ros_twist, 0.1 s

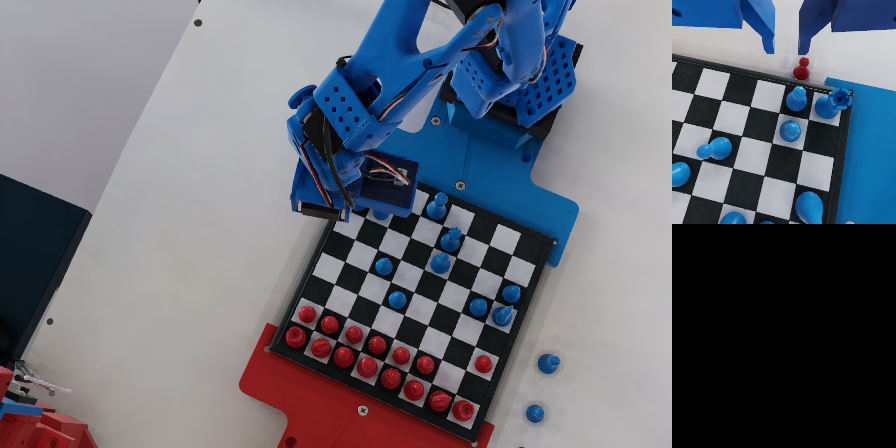R 156 -99 54, 2 0 -100, -99 -17 -2, 10. Camera 335 -12 725, -24 -10 -97, -40 92 0

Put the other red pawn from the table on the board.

twist: {linear: {x: -0.007, y: -0.018, z: -0.030}, angular: {x: 0.09, y: 0.10, z: -0.19}}
gripper: {position: 0.010}
